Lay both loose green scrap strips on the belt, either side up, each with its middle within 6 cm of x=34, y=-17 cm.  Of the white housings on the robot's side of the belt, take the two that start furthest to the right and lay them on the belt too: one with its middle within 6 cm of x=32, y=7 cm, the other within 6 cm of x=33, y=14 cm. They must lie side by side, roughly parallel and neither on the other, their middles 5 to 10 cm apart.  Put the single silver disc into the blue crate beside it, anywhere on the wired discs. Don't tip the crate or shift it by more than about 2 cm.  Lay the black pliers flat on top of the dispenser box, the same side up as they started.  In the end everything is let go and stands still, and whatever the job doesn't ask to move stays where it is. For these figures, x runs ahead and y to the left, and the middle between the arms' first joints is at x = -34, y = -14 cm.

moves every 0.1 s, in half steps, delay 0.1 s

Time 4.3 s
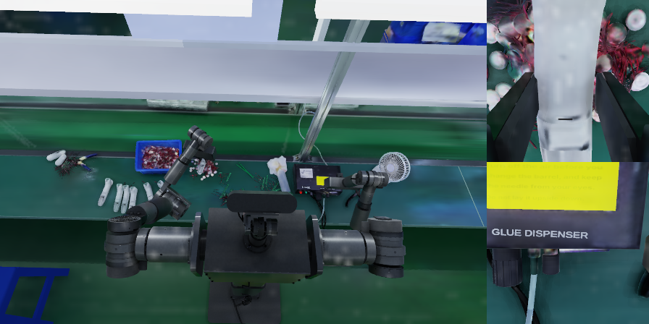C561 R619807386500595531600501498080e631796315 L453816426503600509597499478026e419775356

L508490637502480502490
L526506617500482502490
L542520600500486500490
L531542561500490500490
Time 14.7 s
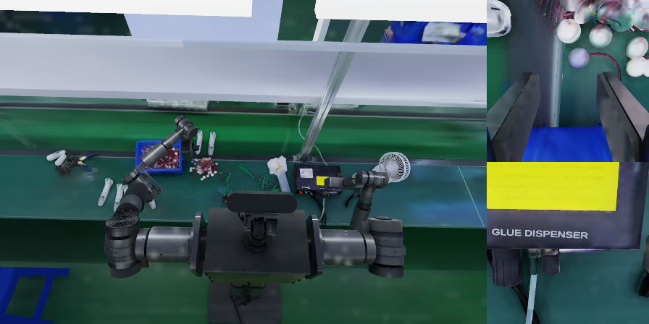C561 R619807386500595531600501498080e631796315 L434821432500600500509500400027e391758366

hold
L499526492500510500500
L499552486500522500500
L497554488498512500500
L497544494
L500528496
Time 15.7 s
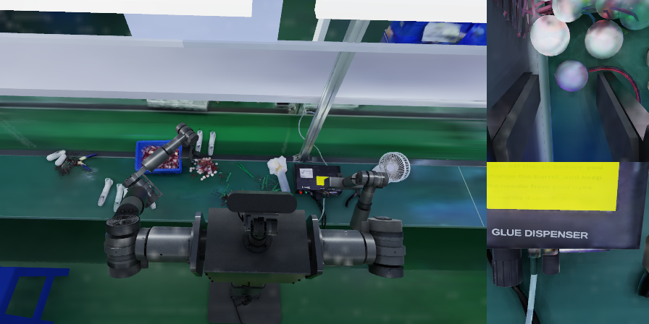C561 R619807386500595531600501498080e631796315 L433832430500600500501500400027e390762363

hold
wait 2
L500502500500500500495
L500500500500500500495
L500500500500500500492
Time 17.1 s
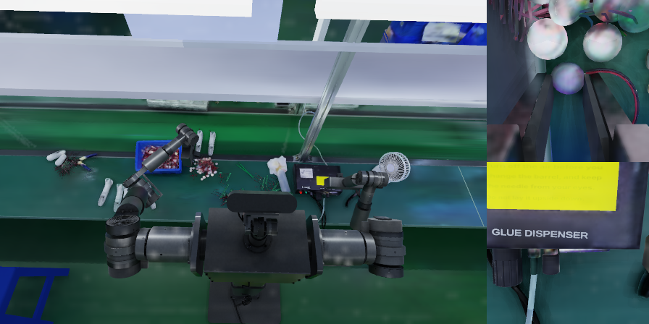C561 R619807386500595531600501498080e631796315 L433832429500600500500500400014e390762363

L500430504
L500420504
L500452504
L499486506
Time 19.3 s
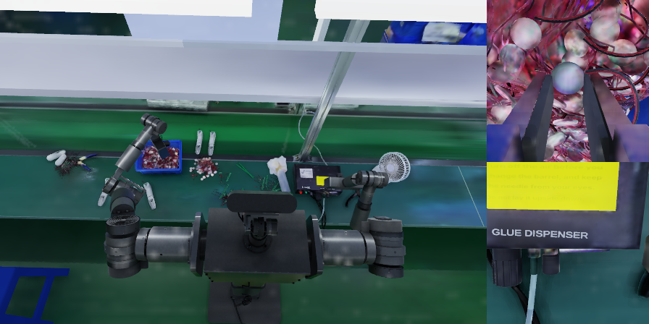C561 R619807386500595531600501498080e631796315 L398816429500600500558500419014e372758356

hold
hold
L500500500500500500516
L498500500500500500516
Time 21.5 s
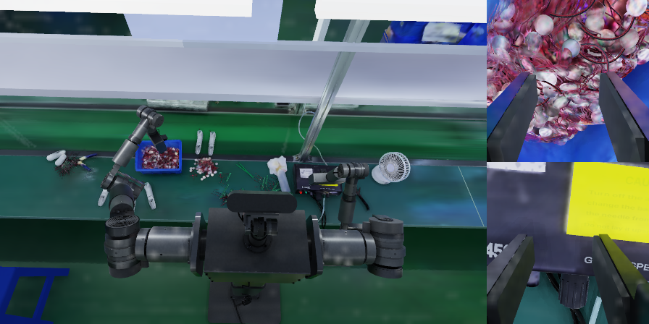C561 R598808392498596527599500510028e619795325 L398803429500600500558501419030e371753359

R362502540492468495500
R364502539492468495500
R364502539492468497500e431462560
R364502539490468497500
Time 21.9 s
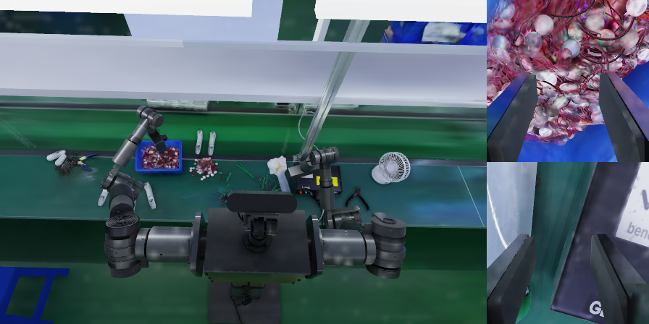C561 R570810400495598519594498533027e603789337 L398803429500600500558501419030e371753359

R366500539490468495500
R364500539492468495500
R364500539492468495500
R365500535490468495500
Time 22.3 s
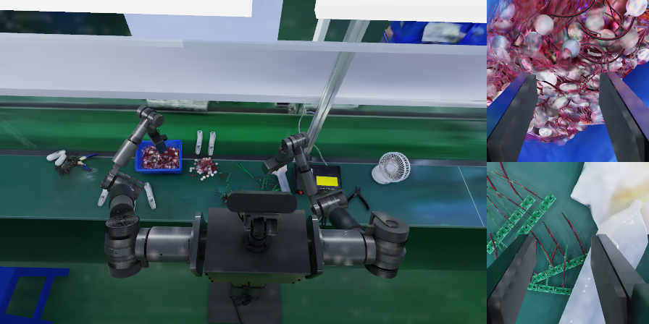C561 R542812409494599511583499555027e588778348 L398803429500600500558500419030e371753359

R373506535490470495500
R379510532492472497500e426404546
R410516522496484498500e445424531
R440524517498492496500
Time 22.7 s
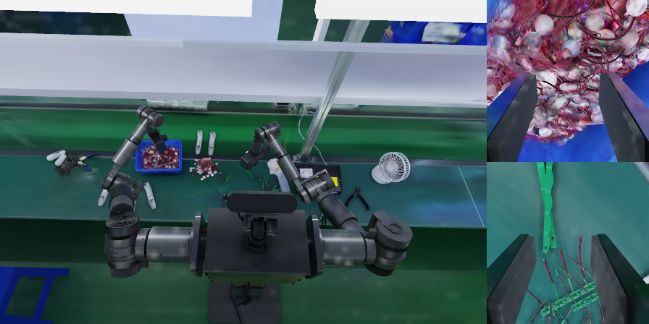C561 R516815416495600504570501571027e572762357 L398803429500600500558500419030e371753359

R469514507
R490498501
hold
hold
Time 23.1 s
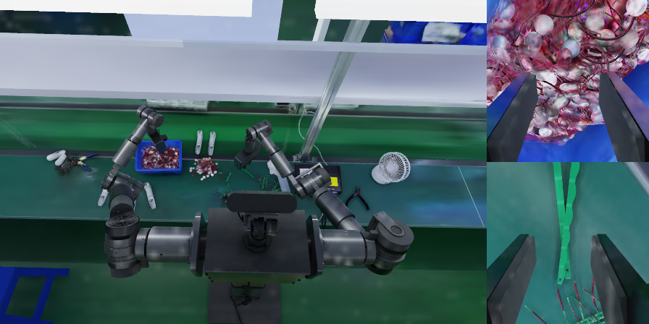C561 R510817417496600503568500573027e567756359 L398803429500600500558500419030e371753359

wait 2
R502520498
R504540496
R506550495
R504554496
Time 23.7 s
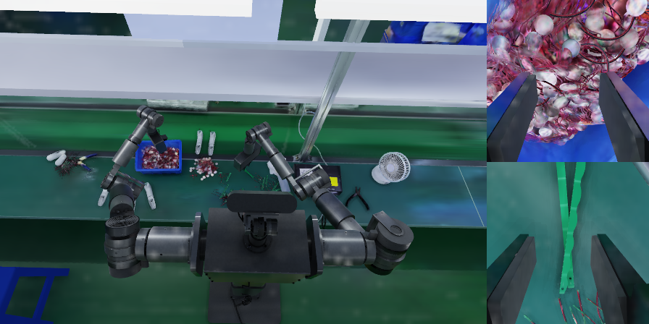C561 R509822417495600504568500573027e567757358 L398803429500600500558500419030e371753359

R502542496
R502530496
R500520500
R500514500
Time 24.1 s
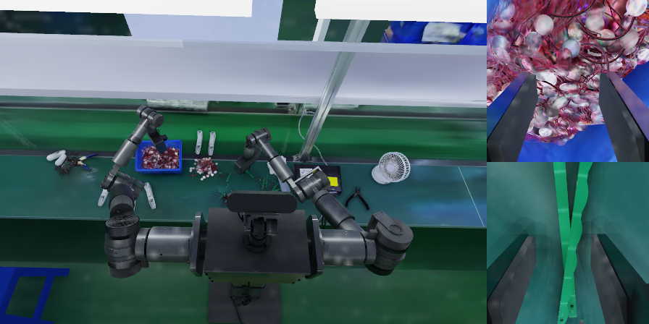C561 R510830417496600503568501573027e567759356 L398803429500600500558500419030e371753359

R500510498
R502510498
R502506500
hold
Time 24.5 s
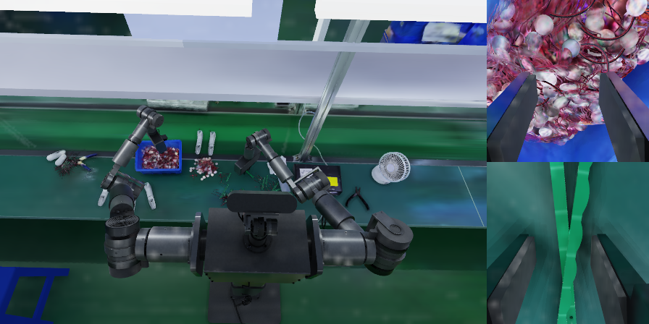C561 R510832417496600503568501573027e567759356 L398803429500600500558500419030e371753359

hold
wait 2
R498500500500500500495
R500500500500500500495
R500500500500500500492
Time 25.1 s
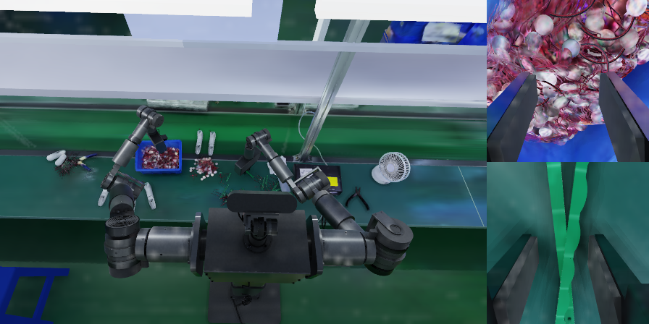C561 R510832417496600503568500573024e567759356 L398803429500600500558500419030e371753359

R500500500500502500492
R500500500500500500492
R500500500500500500492
R500500500500500500494
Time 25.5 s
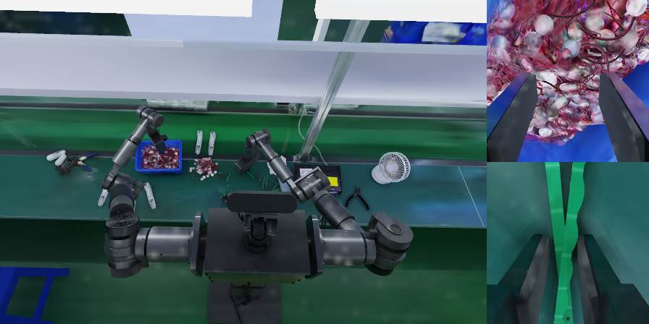C561 R510832417496600503568500573012e567759356 L398803429500600500558500419030e371753359

R500500500500500500495
R500500500500500500495
R500500500500500500495
R500500500500500500495
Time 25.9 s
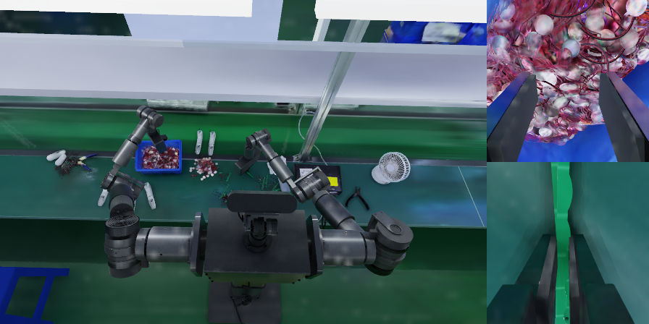C561 R510832417496600503568500573005e567759356 L398803429500600500558500419030e371753359

hold
R500482500500500500506
R500462500
R500448500
R498440502
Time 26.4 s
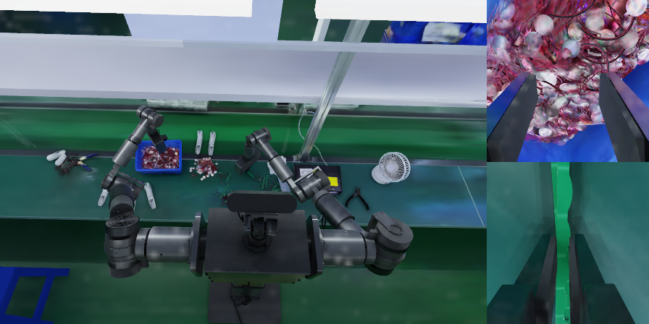C561 R511828416497600503568500574005e567759356 L398803429500600500558500419030e371753359

R498466504
R498490504
hold
hold
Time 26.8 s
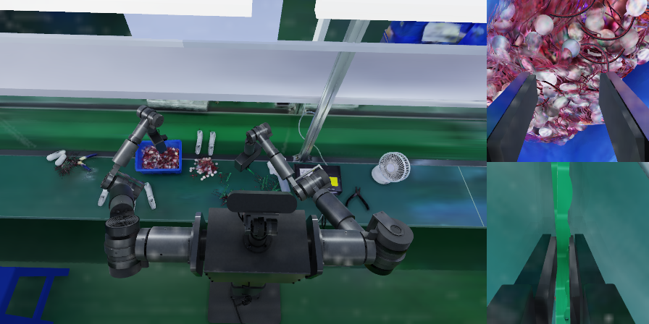C561 R511821417497600503568500574005e568757358 L398803429500600500558500419030e371753359

R514490529500502502500
R525480558502504502500
R540484596511520509500
R550492621521534516500
R556508619523534516500
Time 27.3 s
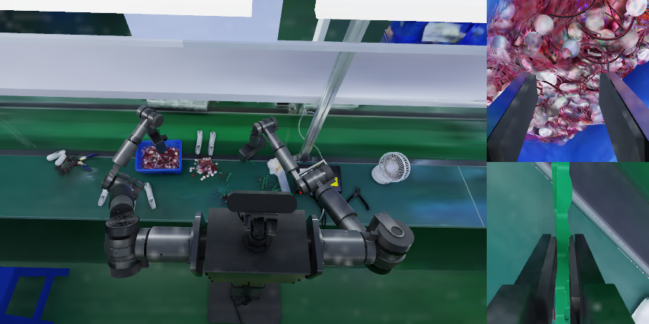C561 R515818432492599510575499566005e571753363 L398803429500600500558500419030e371753359

R553520611521532514500
R540538578513526511500
R528552553509520509500
R516546525506510504500
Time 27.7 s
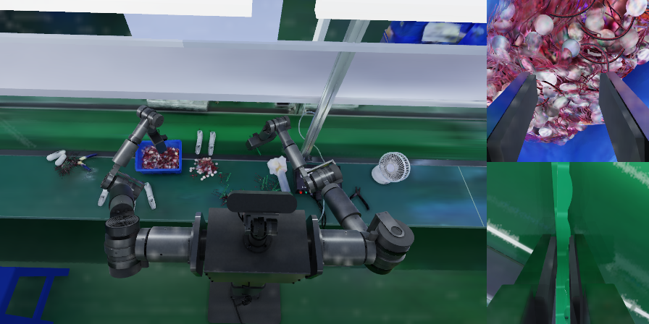C561 R524824453485595527588500548005e578755365 L398803429500600500558500419030e371753359

R507538507
R502524502
R500512498
R500506498
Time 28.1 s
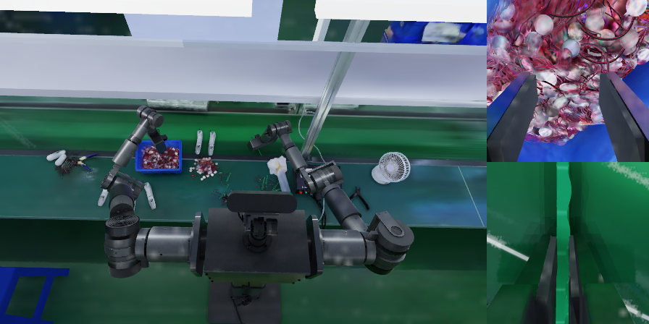C561 R526831455485595529589501545005e579755365 L398803429500600500558500419030e371753359

hold
hold
hold
R500500500500500500514
R500500500500500500510
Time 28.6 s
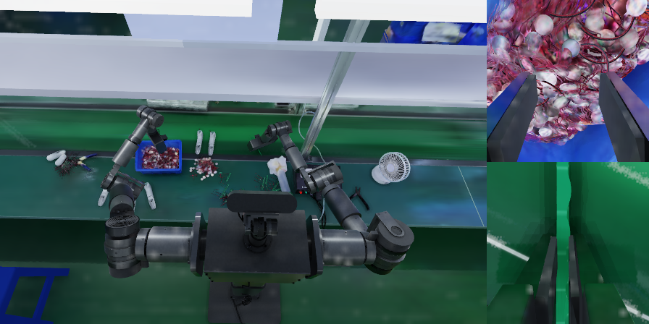C561 R526831455485595529589501545010e579755365 L398803429500600500558500419030e371753359

hold
hold
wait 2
R494498520508500503500
R489498539515500507500
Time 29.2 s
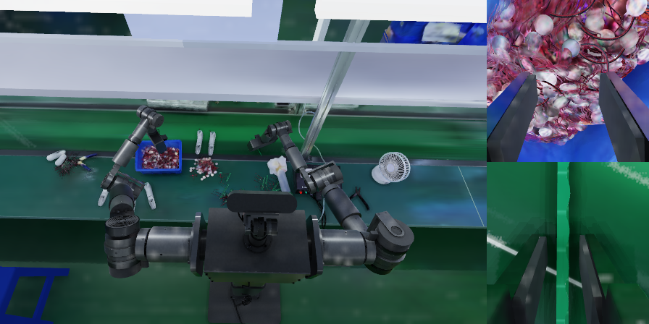C561 R526831456484594530589500545016e579756365 L398803429500600500558500419030e371753359

R502498526510500505500
R517500511
R523498512
R525498512
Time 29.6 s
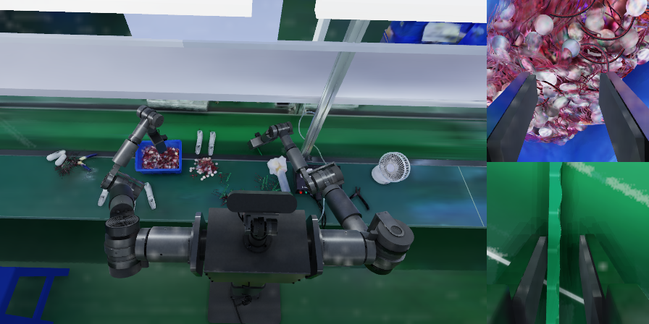C561 R526831461482592535589500546016e580756365 L398803429500600500558500419030e371753359

R525496512
R525496512
R525496514
R523494512
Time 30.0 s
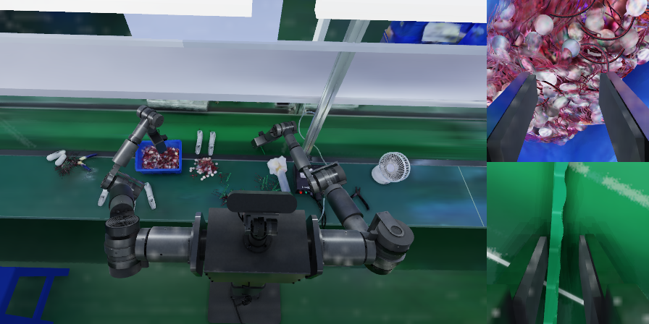C561 R531831463482592535589500546015e583756366 L398803429500600500558500419030e371753359

R513470507
R506448503
R500440504
R500440504
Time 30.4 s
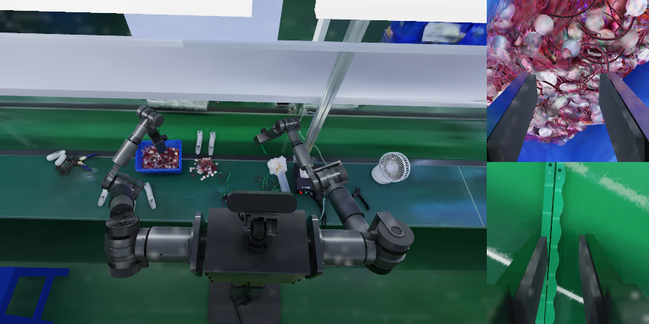C561 R533824464482592534589500546015e585756367 L398803429500600500558500419030e371753359

R500464504
R500490504
R502498500
hold
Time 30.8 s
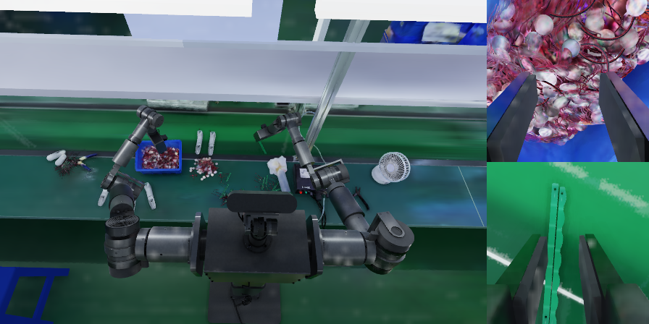C561 R533817465482592535589500546015e585755368 L398803429500600500558500419030e371753359

Re490498497
Re490498497
hold
hold
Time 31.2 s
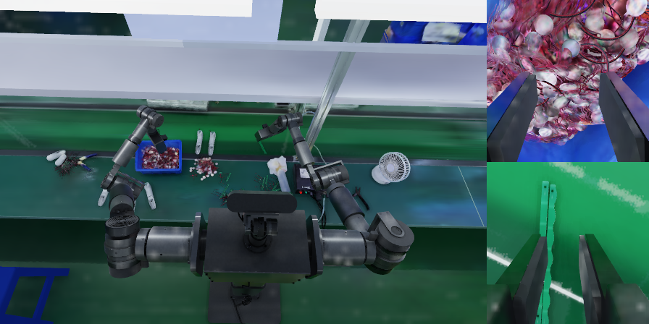C561 R535817465482592535589500545015e585755368 L398803429500600500558500419030e371753359

hold
hold
R509482485
R517464469
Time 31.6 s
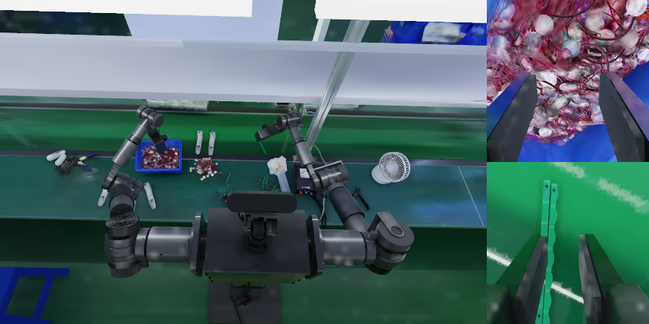C561 R534816464482592535589500546015e586756367 L398803429500600500558500419030e371753359

R538472435498500500521
R559484403496500498521
R566500389496502498500
R566506385494502497500
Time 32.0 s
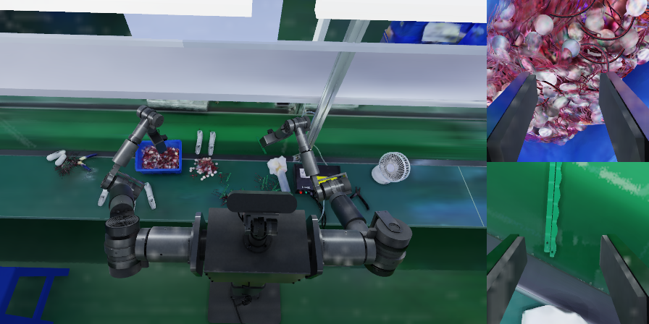C561 R542810448483593532589501546037e592769359 L398803429500600500558500419030e371753359

R572508388494500497500
R575506392496500498500
R589506401494502496500
R602506412494502496500
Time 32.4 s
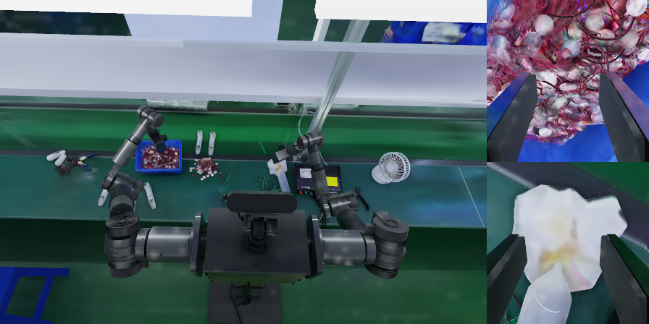C561 R557810424485595528589500546037e603783347 L398803429500600500558500419030e371753359

R615504428496502498500
R626504439494504497500
R631504449494504496500
R632502455496502496500
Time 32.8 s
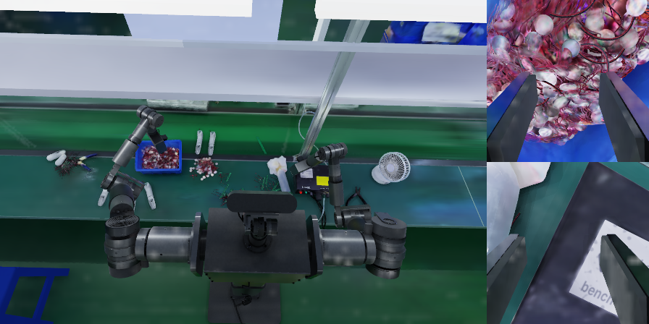C561 R580811408486596524589501546037e619789337 L398803429500600500558500419030e371753359

R632502453494502496500
R634500453494504496500
R632500453494504496500
R635502451494504496500
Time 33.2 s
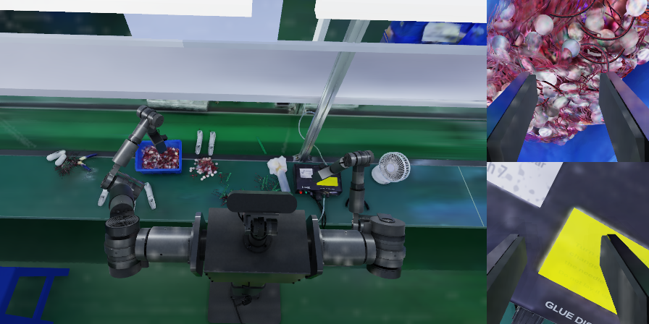C561 R607810398488597520589501546037e636790329 L398803429500600500558500419030e371753359

R635502451494504496500
R635500451494504496500
R633500451494502496500
R635502449494502496500
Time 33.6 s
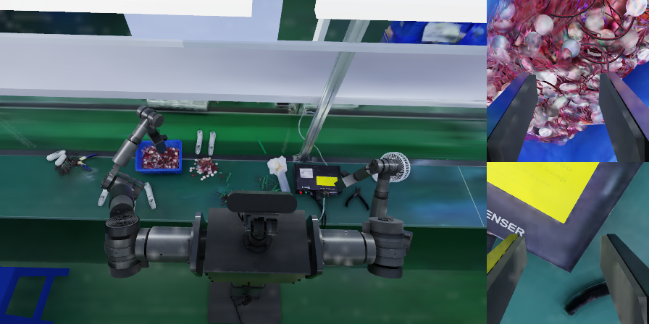C561 R633810388491598517589501546037e654788318 L398803429500600500558500419030e371753359

R627500451494504496500
R621500452494504496500
R596500462496504496500
R575500470
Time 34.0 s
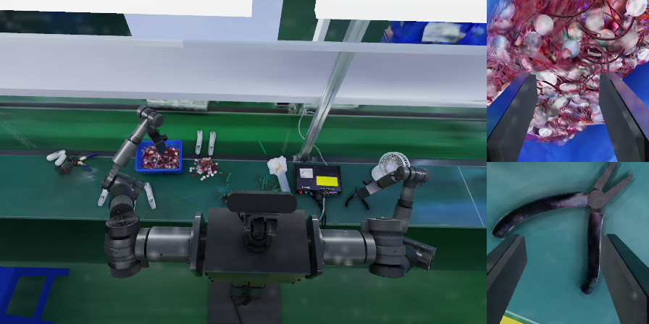C561 R658810378493599513589500545037e667782306 L398803429500600500558500419030e371753359

R539500485e526482474
R515500493e515490489
R506500499
hold
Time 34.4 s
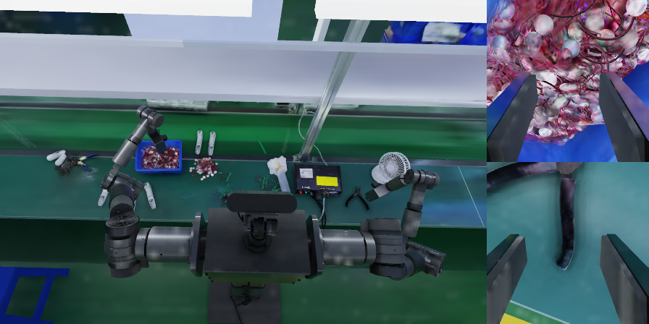C561 R665810375494599513590500544037e672779300 L398803429500600500558500419030e371753359

hold
R506518497500498500500
R508538495
R507558491
R507572491498498500500
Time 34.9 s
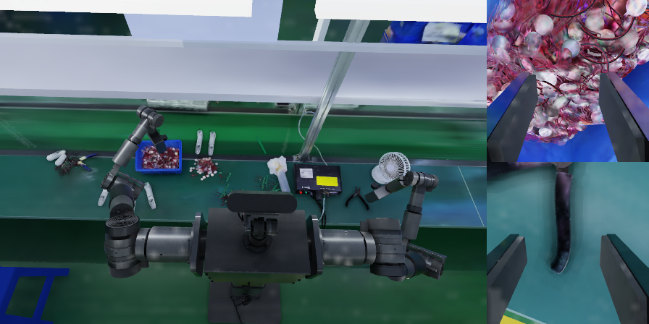C561 R666815375494599513589499545037e672780297 L398803429500600500559500419030e371753359

R503568492
R499558494
R498542496
R498530496
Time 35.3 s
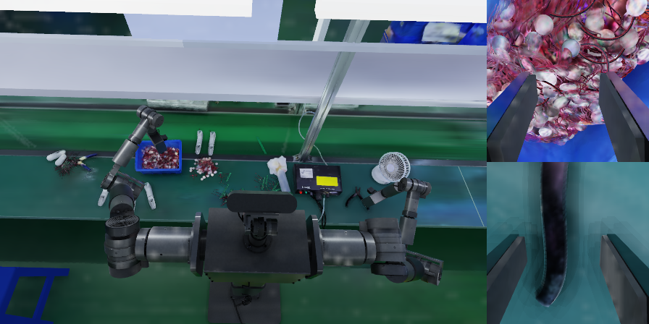C561 R667827374494599513589499546037e669782292 L398803429500600500559500419030e371753359

R500516498500498500464
R500504498500498500464
R502500500500500500484
R500500500500500500486
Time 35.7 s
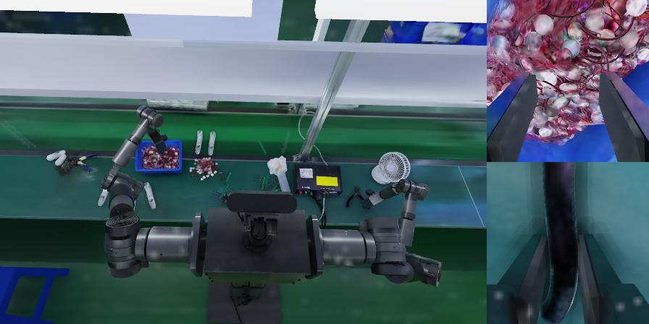C561 R667830374494599513589500546014e669783291 L398803429500600500559500419030e371753359

R500500500500500500486
R502500500500500500486
R502476500
R500452500
R502436504
R504428504
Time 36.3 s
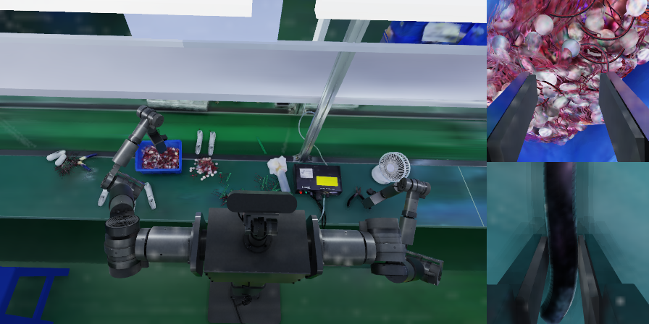C561 R666825373493599511588501547014e670782292 L398803429500600500559500419030e371753359

R504458504
R503488506
hold
hold
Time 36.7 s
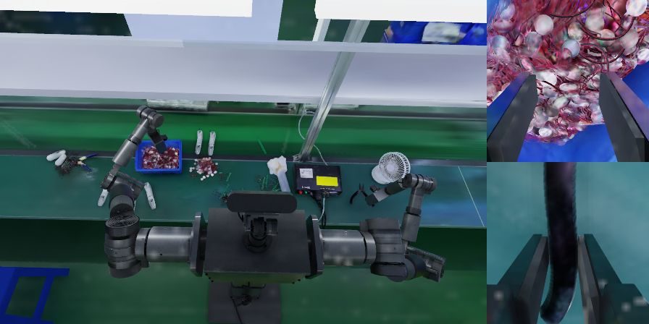C561 R667818374493599512588501547014e672780297 L398803429500600500559500419030e371753359

R483472509
R466446517
R426452544502492500490
R392468563502486500490
R378482570504482500490
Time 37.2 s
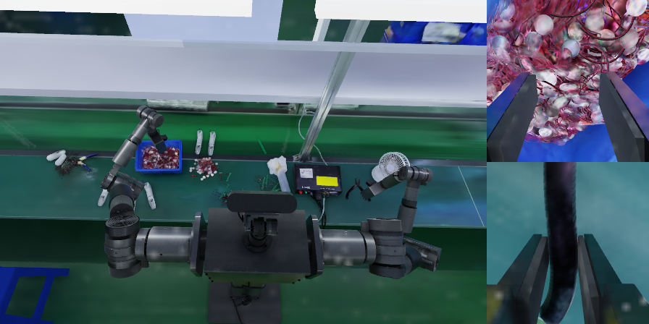C561 R656810379493599511587501549014e669781307 L398803429500600500559500419030e371753359

R373492571504482500490
R378500566502484502490
R382502562502484502490
R406512548500488502490e453500554
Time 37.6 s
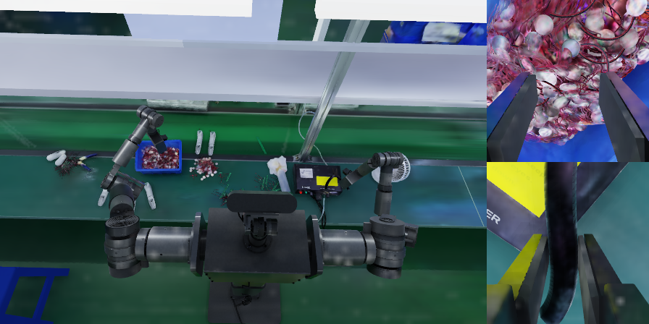C561 R631809392492599511581500559014e656784325 L398803429500600500559500419030e371753359

R424520540500490502490e467500537
R458526522
R479528508
R492518501
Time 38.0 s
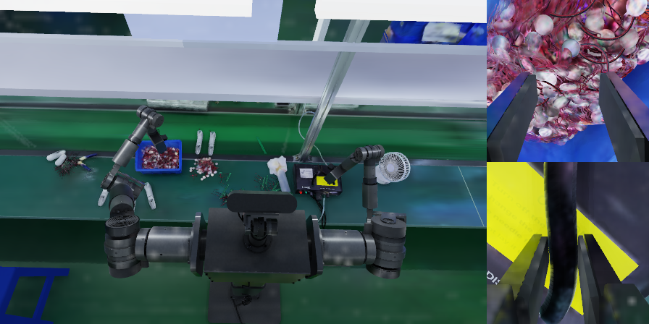C561 R618814400491599511577500563014e649785332 L398803429500600500559500419030e371753359

R496506498
hold
hold
hold
R500500500500500500518
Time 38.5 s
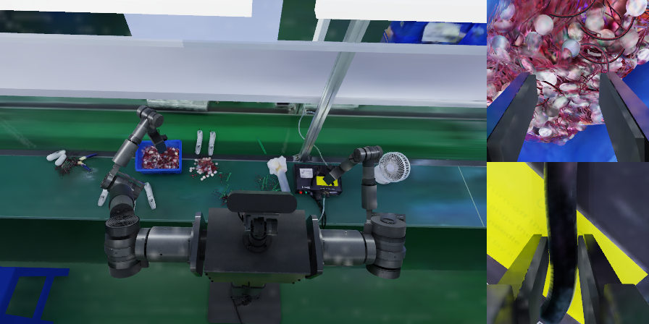C561 R617815399491599511577500563014e648785331 L398803429500600500559500419030e371753359

R500500500500500500518
R500500500500500500509
hold
hold
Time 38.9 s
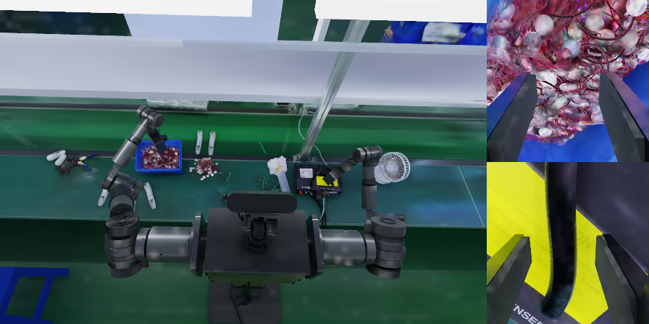C561 R617815399491599511577500563032e648785332 L398803429500600500559500419030e371753359

hold
R502474500
R502448500
R518426504
R536410505
R547430508
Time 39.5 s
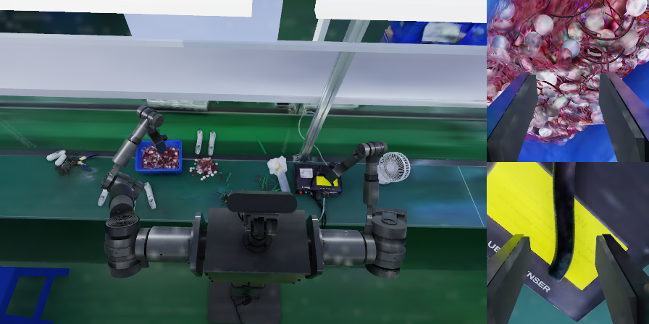C561 R621802399490599509577502563032e650781337 L398803429500600500559500419030e371753359

R552456506
R532480503e536478501
R510494503e522488500
R506500501
